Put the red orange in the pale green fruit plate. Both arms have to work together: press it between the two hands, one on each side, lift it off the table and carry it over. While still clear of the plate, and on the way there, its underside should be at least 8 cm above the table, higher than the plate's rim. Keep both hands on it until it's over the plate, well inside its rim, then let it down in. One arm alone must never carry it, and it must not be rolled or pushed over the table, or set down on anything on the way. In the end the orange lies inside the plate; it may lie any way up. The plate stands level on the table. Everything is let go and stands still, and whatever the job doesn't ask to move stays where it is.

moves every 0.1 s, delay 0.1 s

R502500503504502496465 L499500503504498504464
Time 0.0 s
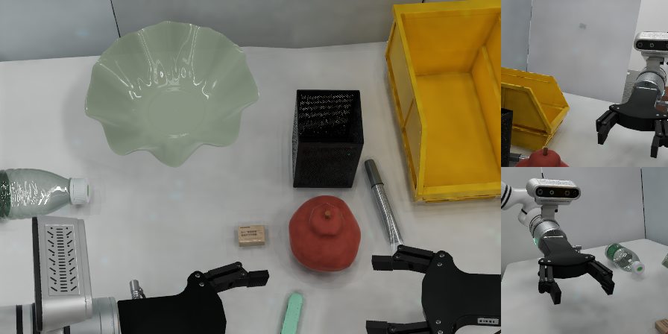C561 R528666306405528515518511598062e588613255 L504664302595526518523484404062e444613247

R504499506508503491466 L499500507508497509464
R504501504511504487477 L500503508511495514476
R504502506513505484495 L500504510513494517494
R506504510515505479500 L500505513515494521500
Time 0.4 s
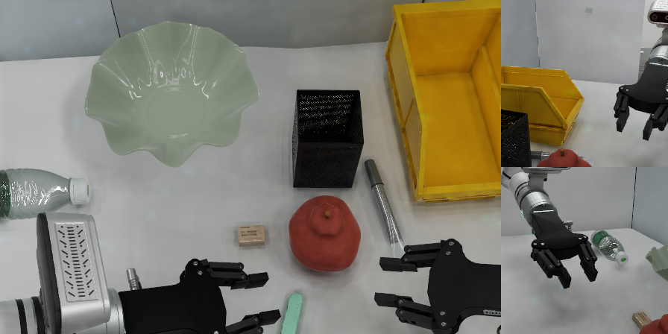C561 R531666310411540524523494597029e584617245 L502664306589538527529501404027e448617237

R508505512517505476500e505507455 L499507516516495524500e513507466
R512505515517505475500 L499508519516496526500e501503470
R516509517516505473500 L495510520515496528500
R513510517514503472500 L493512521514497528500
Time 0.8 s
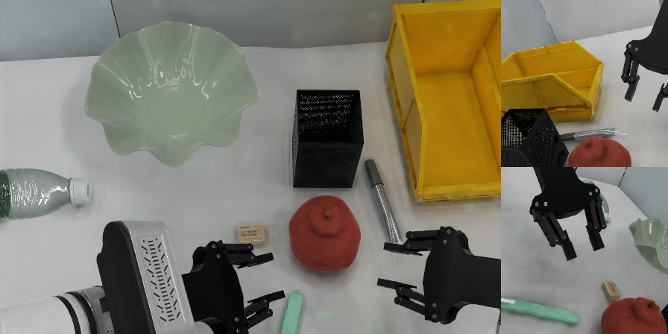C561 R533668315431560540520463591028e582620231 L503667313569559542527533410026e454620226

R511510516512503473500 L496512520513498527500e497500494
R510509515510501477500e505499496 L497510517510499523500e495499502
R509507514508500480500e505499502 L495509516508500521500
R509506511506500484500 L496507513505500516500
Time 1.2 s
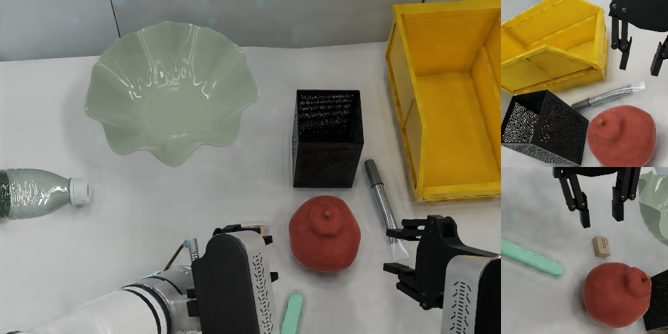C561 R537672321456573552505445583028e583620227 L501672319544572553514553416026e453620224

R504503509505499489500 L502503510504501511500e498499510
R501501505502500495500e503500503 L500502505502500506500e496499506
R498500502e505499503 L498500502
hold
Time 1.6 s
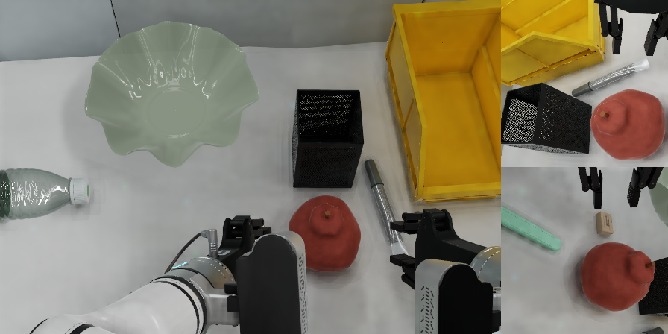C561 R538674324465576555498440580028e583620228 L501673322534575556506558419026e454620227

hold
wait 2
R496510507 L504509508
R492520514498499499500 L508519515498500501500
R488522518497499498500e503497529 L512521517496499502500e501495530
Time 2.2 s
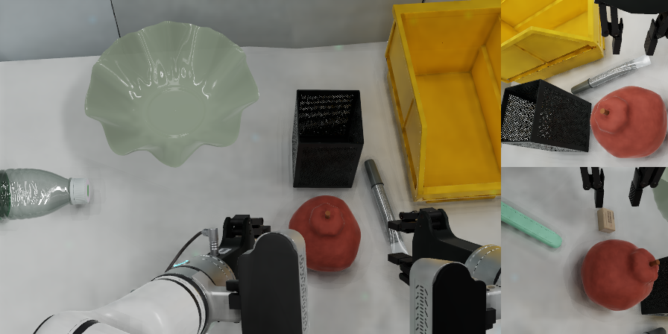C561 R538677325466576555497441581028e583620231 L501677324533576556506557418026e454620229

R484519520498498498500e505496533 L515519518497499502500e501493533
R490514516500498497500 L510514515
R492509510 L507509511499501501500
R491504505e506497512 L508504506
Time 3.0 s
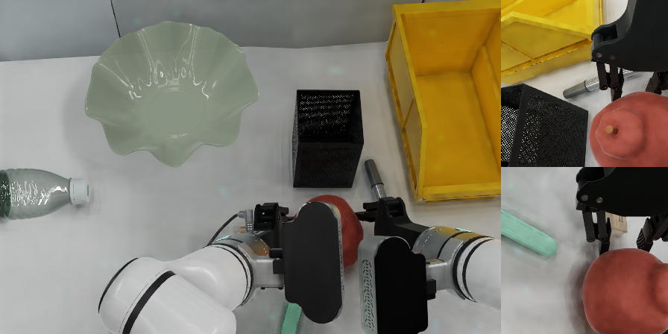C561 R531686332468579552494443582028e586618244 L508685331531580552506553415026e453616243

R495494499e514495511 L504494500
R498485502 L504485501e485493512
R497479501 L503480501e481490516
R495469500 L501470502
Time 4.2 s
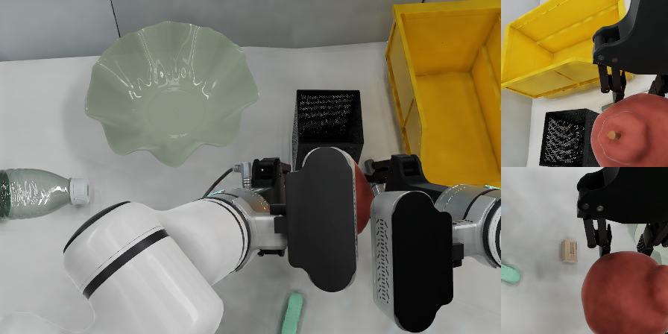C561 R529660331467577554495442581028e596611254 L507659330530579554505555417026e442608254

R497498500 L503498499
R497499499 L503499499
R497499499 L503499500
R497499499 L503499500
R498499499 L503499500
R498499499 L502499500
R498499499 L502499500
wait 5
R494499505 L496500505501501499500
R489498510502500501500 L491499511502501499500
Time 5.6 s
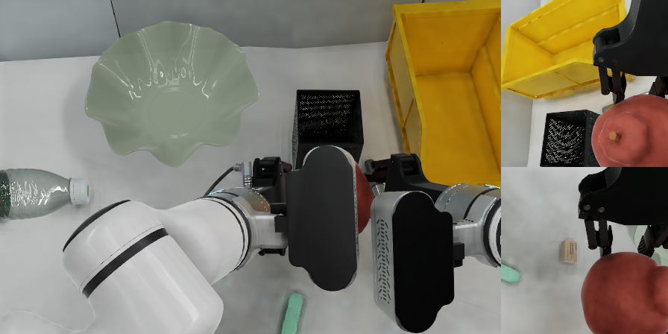C561 R529660331467577554495441581028e596611255 L508659330531578554505555417026e441608255

R481497516503499502500 L484499517503500500500
R478497519504499502500e492493517 L481500520504500500500
R475496523505499502500e491491521 L477500524505501499500
R473496526506498501500 L475499526505501499500e482490501
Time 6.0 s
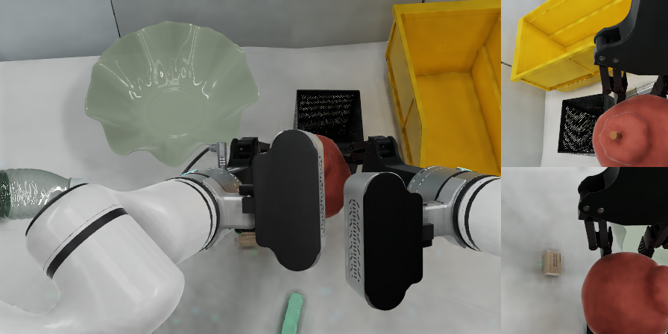C561 R523659337466575557497439579028e593610259 L502659337532576557504559419026e437606254

R481496517504498501500 L484499517
R480496516503498501500 L483500517503500500500
R477498522504499501500e487489519 L480500523504501499500
R480496516504499502500e493489517 L483500517
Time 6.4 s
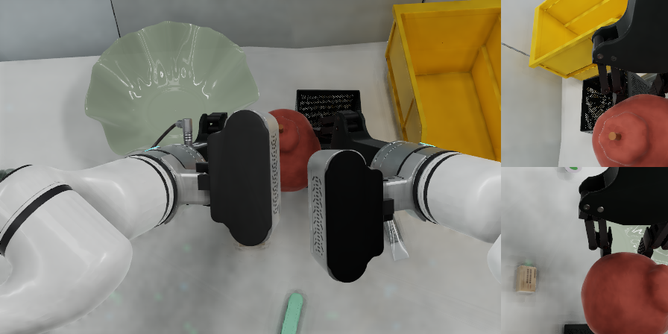C561 R515659345464572560496435576029e588607265 L494659345533572560504563423026e432603254

R481495517504498501500 L484499517503500499500
R479497524504498500500 L482499523504501499500
R480496516503498501500 L484500518
R479496516504498501500 L483500517503500500500
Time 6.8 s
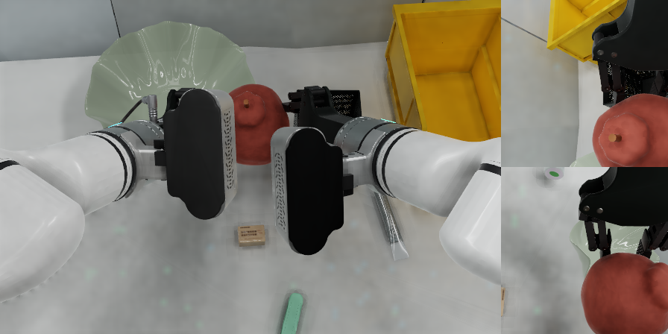C561 R508659352462568563495431572029e583603271 L487659353534569563504566425026e429601255

R477498522504498501500e482486516 L480501522504501499500
R480496516504498501500e489485516 L484500517
R481494517504498500500 L485499517502500499500
R478497524505498500500 L482500523503501499500
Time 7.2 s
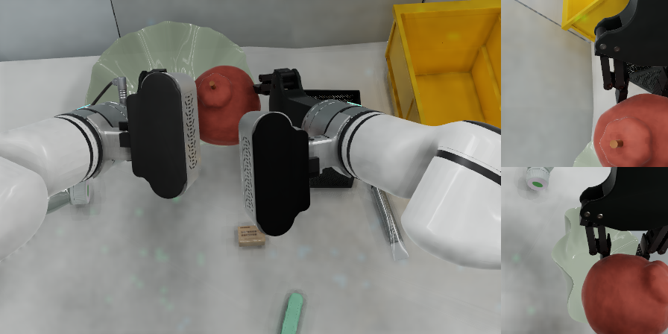C561 R501659359461565565495428570029e577599275 L480660360536566566504569428026e427598257

R480495516503498501500 L484500517e503498505
R479496515503497501500 L484501515502499499500e506500505
R478499522504498500500 L483503519503500498500
R481497515503498500500e475484508 L487502515
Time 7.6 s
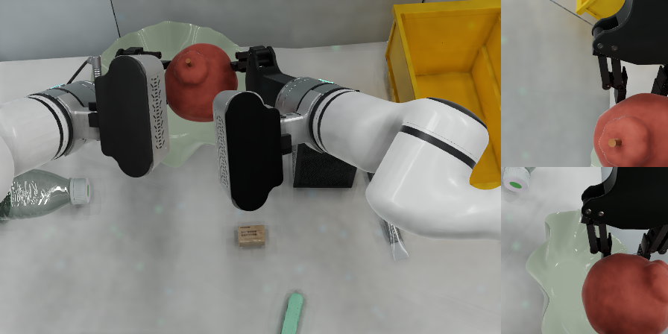C561 R494659367459562566494425566029e569595278 L473660369536562569504573432026e429597260

R488508504e482491502 L495513505
R496517503 L501521499
R496516500 L502520497
R497513498 L504516495
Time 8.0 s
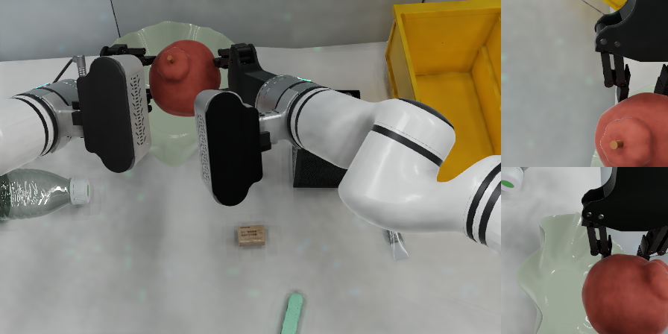C561 R490663370458561567494424565029e560592279 L469665372536561571506574433026e433598262

R500512497 L505514494
R501511495 L506514492
R500509496 L505512493
R500507498 L505509494
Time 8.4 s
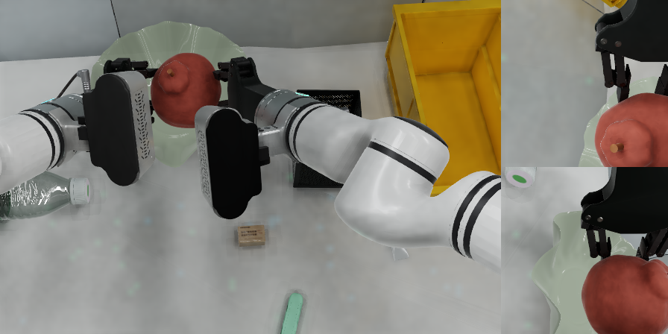C561 R490667369458561567494424565029e557593277 L469669371536561571506574433026e436599262

R500505498 L505508495
R499505498 L505507495
R500506498 L506508494
R500506498 L505508494
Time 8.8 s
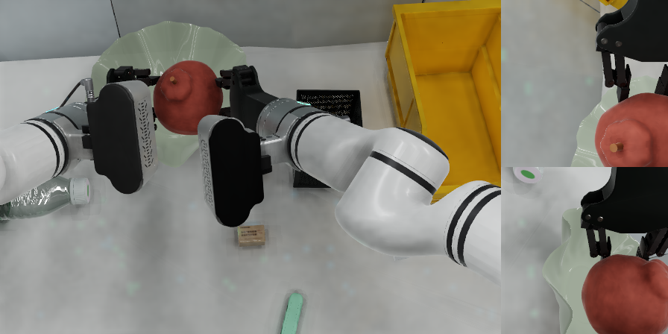C561 R491670368458561567494424565029e555593276 L470672371536561571506574433026e437600262

R499505497 L504508494
R499503498 L504506495
L504504496
L504502496
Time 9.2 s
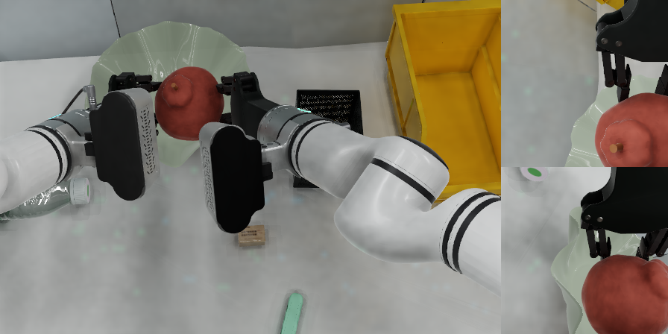C561 R491672367458561567494424565029e554593275 L470673370536561571507574433026e438601262

L505502496
L504502496
L504502496
L504502496
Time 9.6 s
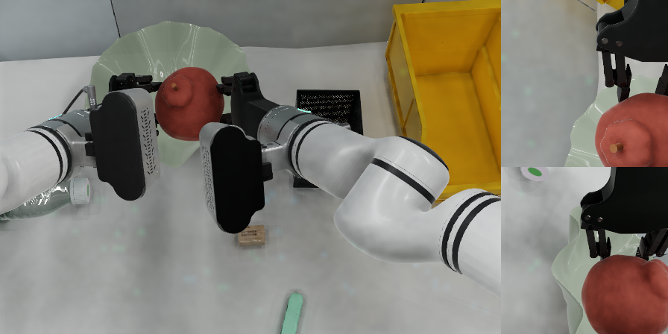C561 R491672367458561567494424565029e554593275 L470674370536561571507574433026e439601262

L503501497
L503501498
L503501498
L503501498
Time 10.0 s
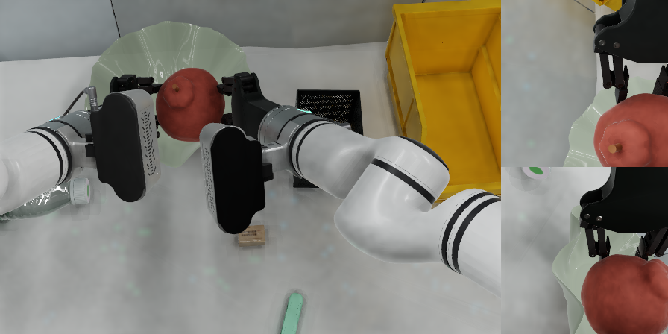C561 R491672367458561567493424565029e554594275 L470674369536561570506574433026e438601262

L503501498
L503501498
L503501498
L502501498
L502501498
L503501498
L502501499
R502498499 L498501499
R507496498 L495500499
R513493497 L493496498
R517493497 L490494496
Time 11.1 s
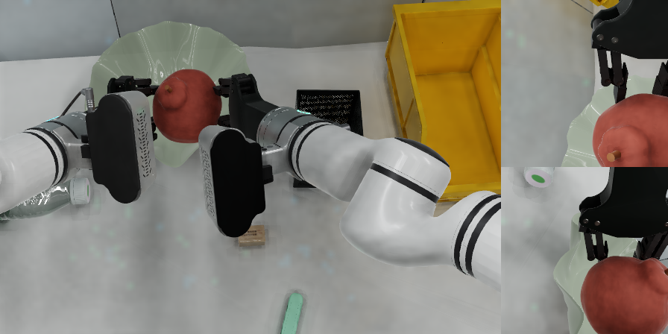C561 R490670366456561566493424565029e560596276 L470674369537561570506573432026e437601261

R524487491 L482487488
R530480485 L475480482
R537473481500503498500 L466471477502499503500
R540469478500503498500 L465465473502499503500
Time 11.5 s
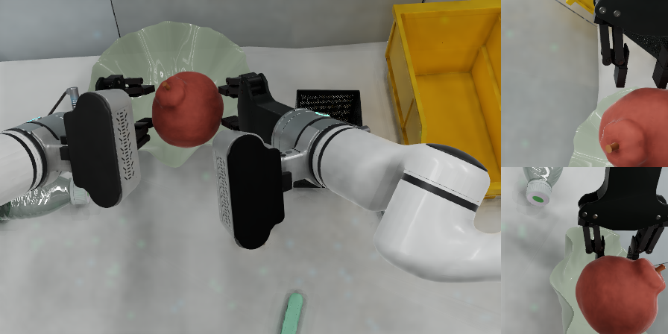C561 R494660359454560566493423564029e574600275 L468665363540560569508573432026e428600255

R534473482500503498500e539494500 L468469476501499504500
R530480488499503497500e528491503 L472475482500499504500
R521489497500502497500 L481487491500499503500
R514500502500503498500 L487497499
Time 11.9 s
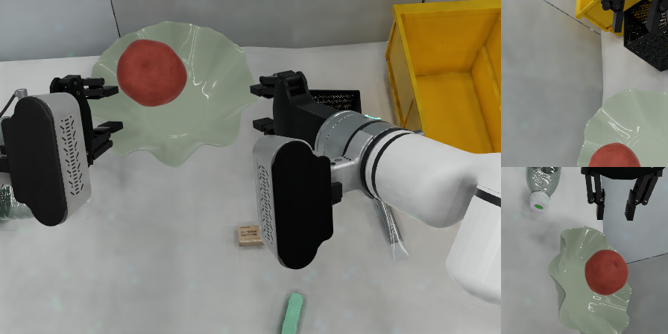C561 R501648351455560566493423564029e587600274 L461653354539561569506573432026e415595245

R511506503499503498500 L492501502
R508504502 L493501502
R507504502 L493500502
R507503503 L493500502
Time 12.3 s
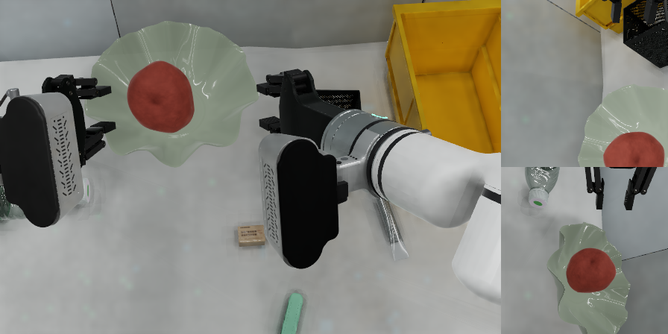C561 R503648351456560567493424564029e588600274 L459653354538561569506573432026e414594245

R507502503 L494500502
R505501502 L496500501
R503501501 L498500500
hold
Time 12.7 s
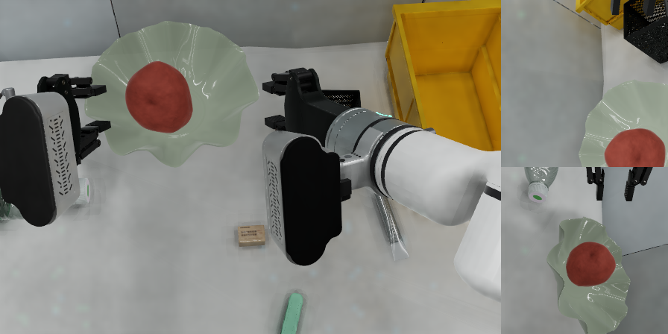C561 R504649351457561567493424564029e588600274 L458653354538561570506573432026e414594244

hold
hold
hold
hold
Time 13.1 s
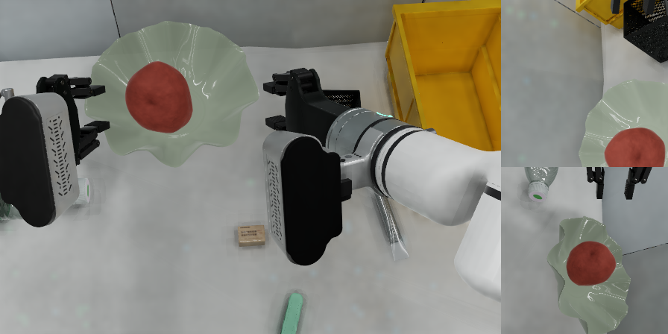C561 R504649351458561567493424564029e588600274 L458653354537561570506573432026e414594244

hold
hold
hold
hold
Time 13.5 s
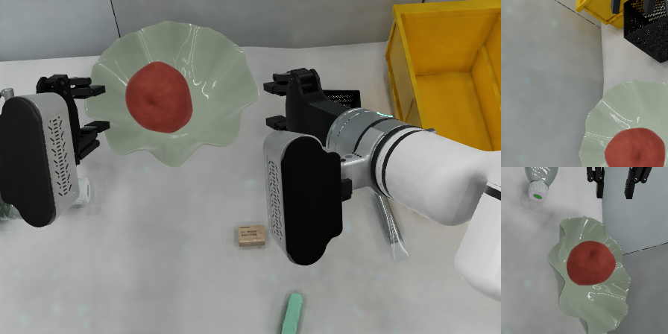C561 R504649351458561567493424564029e588600274 L458653354537561570506573432026e414594244

hold
hold
hold
hold
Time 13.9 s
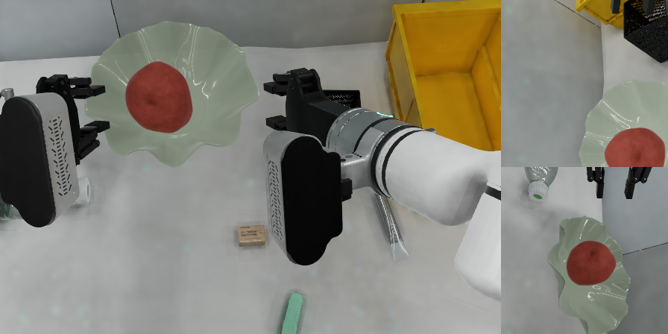C561 R504649351458561567493424564029e588600274 L458653354537561570506573432026e414594244

done
